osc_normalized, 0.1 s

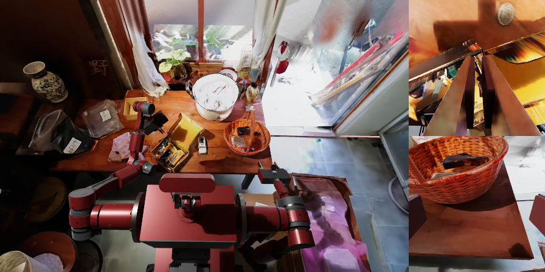R 375 -423 130, 88 11 -46, 6 -99 -14, 91. L 590 222 130, 6 -30 -95, 53 -80 28, 5. Camera -160 -45 1350, 51 0 -86, 1 -100 1

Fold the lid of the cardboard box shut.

[0.000, 0.000, 0.000, 0.000, 0.000, 0.000, -0.99, 0.071, 0.002, -0.017, -0.107, 0.001, 0.002, 0.90]
